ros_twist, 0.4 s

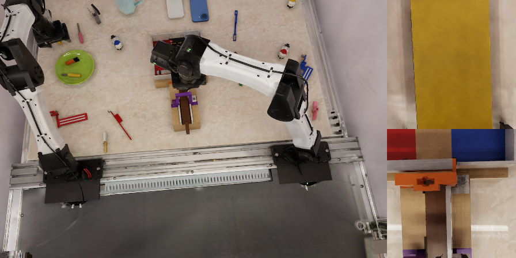R 245 -22 134, 25 1 -97, 4 -100 0, 15. L 521 480 14, 17 4 -98, 26 -97 0, 74. Camera -143 -11 912, 28 -2 -96, -8 -100 0

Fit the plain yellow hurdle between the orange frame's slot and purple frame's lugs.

right_twist: {linear: {x: 0.000, y: 0.000, z: 0.000}, angular: {x: 0.00, y: 0.00, z: 0.00}}
right_gripper: {position: 0.015}
left_twist: {linear: {x: 0.000, y: -0.001, z: 0.000}, angular: {x: 0.00, y: 0.00, z: 0.00}}
left_gripper: {position: 0.074}
